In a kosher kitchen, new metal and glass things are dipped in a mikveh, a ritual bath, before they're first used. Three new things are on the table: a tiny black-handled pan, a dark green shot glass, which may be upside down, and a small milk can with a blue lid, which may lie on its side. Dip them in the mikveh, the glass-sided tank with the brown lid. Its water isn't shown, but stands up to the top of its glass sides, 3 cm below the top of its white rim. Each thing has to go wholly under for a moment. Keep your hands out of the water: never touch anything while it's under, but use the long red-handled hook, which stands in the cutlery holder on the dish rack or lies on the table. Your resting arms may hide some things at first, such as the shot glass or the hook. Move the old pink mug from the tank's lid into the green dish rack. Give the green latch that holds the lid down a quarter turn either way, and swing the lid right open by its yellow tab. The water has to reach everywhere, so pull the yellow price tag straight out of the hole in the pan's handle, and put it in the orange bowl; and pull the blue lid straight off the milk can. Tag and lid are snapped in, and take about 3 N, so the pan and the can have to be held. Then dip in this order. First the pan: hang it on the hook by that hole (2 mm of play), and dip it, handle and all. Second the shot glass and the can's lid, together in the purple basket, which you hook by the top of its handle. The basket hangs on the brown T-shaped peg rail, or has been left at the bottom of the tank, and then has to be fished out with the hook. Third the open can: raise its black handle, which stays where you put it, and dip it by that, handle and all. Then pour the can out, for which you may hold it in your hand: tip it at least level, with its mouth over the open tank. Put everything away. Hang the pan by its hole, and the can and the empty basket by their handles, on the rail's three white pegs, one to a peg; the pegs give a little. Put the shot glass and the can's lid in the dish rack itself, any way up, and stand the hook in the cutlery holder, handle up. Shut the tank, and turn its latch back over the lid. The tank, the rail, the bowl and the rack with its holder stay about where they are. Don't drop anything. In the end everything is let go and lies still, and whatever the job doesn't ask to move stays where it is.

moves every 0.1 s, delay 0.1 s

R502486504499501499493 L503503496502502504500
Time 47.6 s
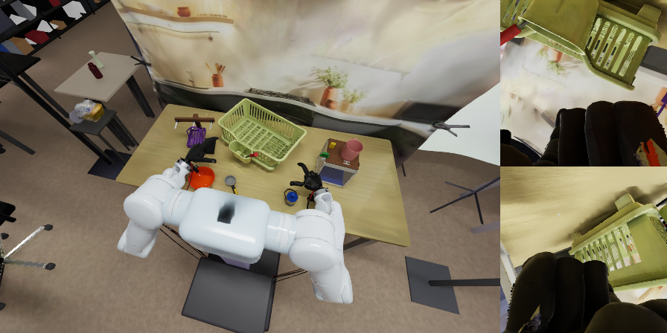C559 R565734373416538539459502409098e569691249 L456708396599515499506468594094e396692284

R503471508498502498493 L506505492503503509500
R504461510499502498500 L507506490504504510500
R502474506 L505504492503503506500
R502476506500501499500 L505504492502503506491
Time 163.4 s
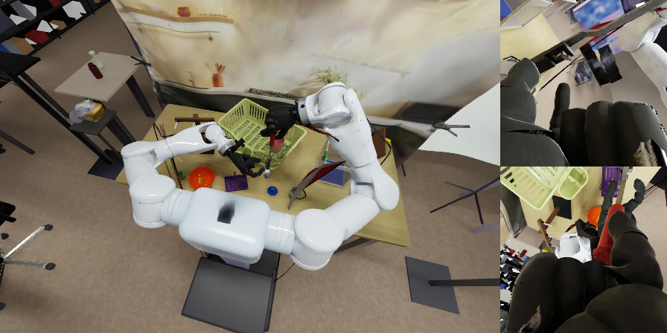C559 R521641366483595474588502452015e599645312 L514688364584550522526500403032e394659354

L510507504
L509505503
L507505502
L505503501e506495506
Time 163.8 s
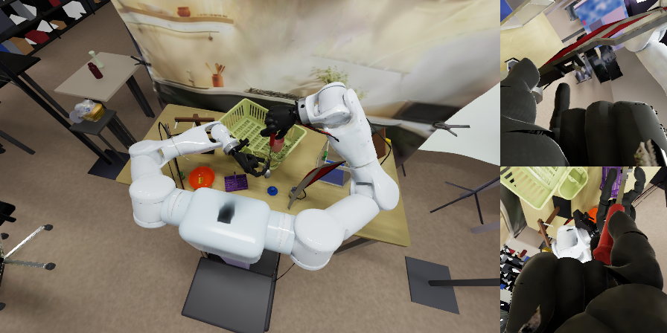C559 R521641366483595474588502452015e599645312 L518690366584550521524500403032e399660357

L505503501e506494506
L506504501
L507504501
L505503501
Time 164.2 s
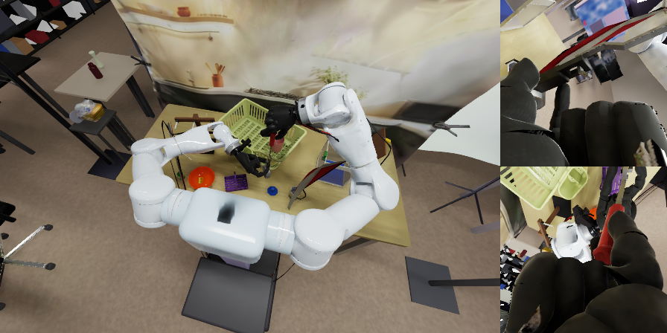C559 R521641366483595474588502452015e599645312 L520692366584550521524500403032e401659359

L502502501500501500466
L501501500500501500465
L501500500500500500488
L501499499500500500488
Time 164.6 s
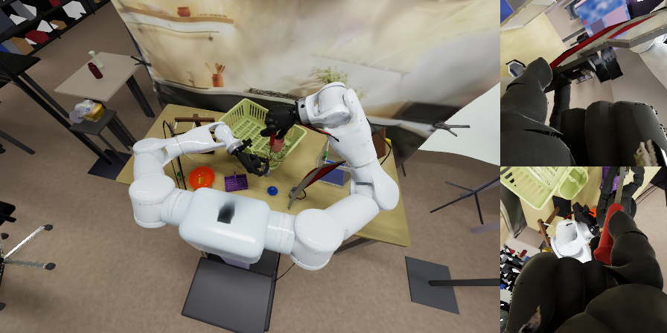C559 R521641366483595474588502452015e599645312 L521692367584550520523501403015e402660359

L500499499500500500488
hold
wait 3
L499497502500499505490
L499495503499498510490
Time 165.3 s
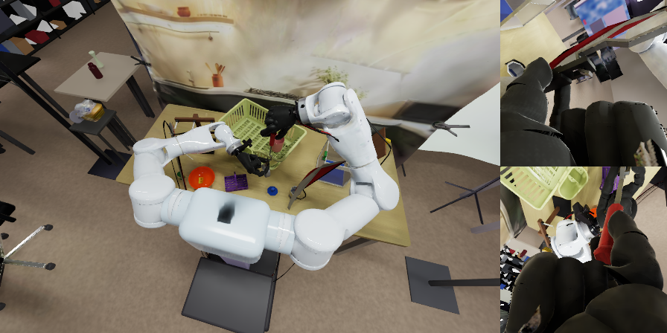C559 R521641366483595474588502452015e599645312 L520692367582553521524501403015e403659360

L498493502498499512490
L497494501498499513490
L496494500497499514490
L496495498496500516490
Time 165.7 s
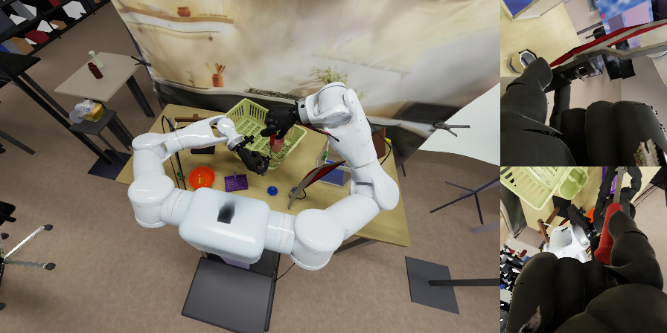C559 R521641366483595474588502452015e599645312 L519690368571567521526502403015e404654362

L496496498495500516490e511478512
L496496498495500516490e512477511
L495496499496500516490
L495496499496500516490
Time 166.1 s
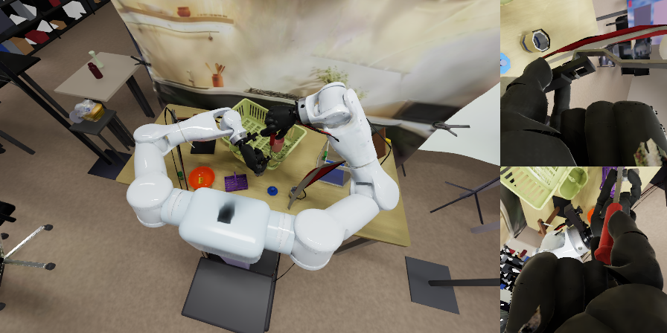C559 R521641366483595474588502452015e599645312 L517689366550585514526501404015e408646366

L495496499497500511490
L496495499499500505490
L495495499e497484502
L494493498e495482501
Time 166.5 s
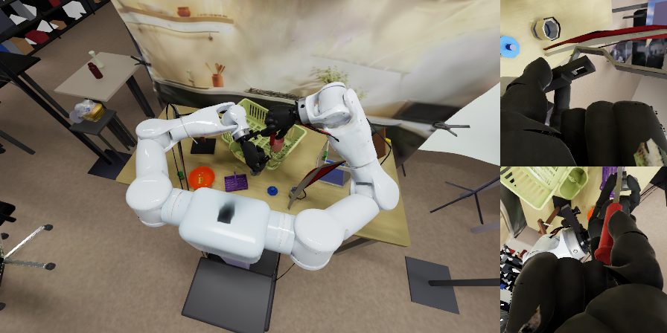C559 R521641366483595474588502452015e599645312 L515687366541590511526500404015e410642368

L492493499
L493492498
L496495498
L499498499
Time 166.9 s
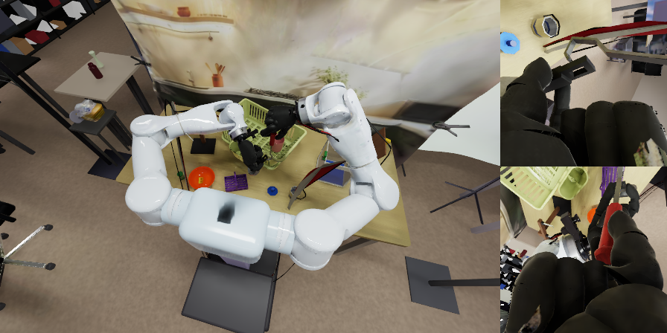C559 R521641366483595474588502452015e599645311 L512684365540591512526501404015e408638367

hold
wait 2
R512509501499507500490 L495507498
R524518502499513500490 L490515496
R522517500499511501490 L490517496
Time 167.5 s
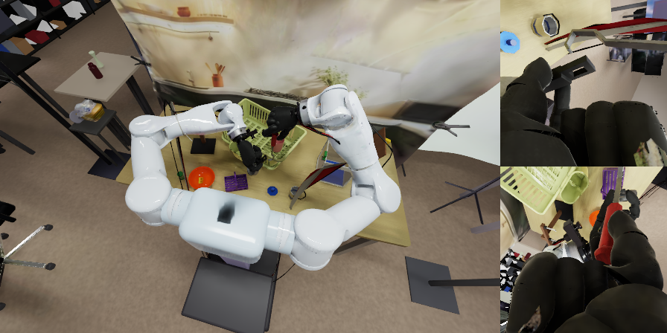C559 R524643366482595475584502446015e600646308 L511685365541590512526501404015e407638367

R521517499499511501490 L488515499499498501490
R525519500499513501490 L484515502500496500490e484497493
R522517500499511501490 L486513502500496500490e485495494
R522517500499511501490 L482508508500492500490
